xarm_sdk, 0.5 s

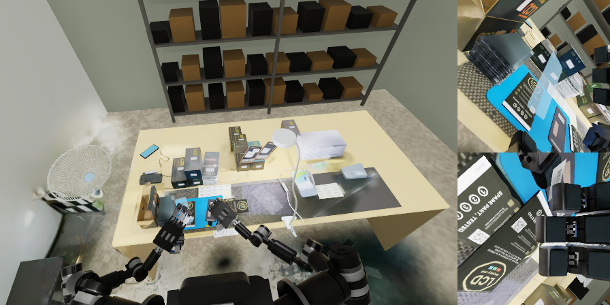R 530 1 48, 43 -16 -89, -90 -9 -42, 0, tips -110 -76 121, -87 -81 99, -55 -89 106, -34 -107 99. L 437 216 127, 61 5 -79, 79 -3 61, 110, tips -109 44 143, -155 168 131, -131 190 130, -104 209 123. Camera -127 -38 1317, 68 -4 -73, -10 -99 -3
right.set_servo_cartesian([530.0, 1.4, 48.5, -155.0, -10.4, -89.1])
right.set_gripper_position(0)
right.move_thumb(-110.0, -75.8, 121.5)
right.move_index(-87.3, -80.9, 99.4)
right.move_middle(-55.2, -88.6, 105.5)
right.move_ring(-33.9, -107.0, 98.9)
left.set_servo_cartesian([436.9, 216.4, 126.6, 142.2, -3.4, 90.3])
left.set_gripper_position(823)
left.move_thumb(-108.9, 44.0, 143.3)
left.move_index(-155.1, 167.5, 130.9)
left.move_middle(-130.9, 190.5, 130.5)
left.move_ring(-104.2, 208.8, 122.6)

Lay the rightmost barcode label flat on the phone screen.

right.set_servo_cartesian([560.2, 44.0, 15.2, -157.5, -11.4, -87.2])
right.move_thumb(-110.0, -75.7, 121.5)
right.move_index(-87.5, -81.2, 99.3)
right.move_middle(-55.7, -89.3, 106.1)
right.move_ring(-33.9, -106.9, 98.7)
left.set_servo_cartesian([437.0, 216.4, 126.7, 142.2, -3.3, 90.3])
left.set_gripper_position(817)
left.move_index(-155.0, 167.4, 131.0)
left.move_middle(-131.6, 191.3, 130.0)
left.move_ring(-104.0, 208.6, 122.7)
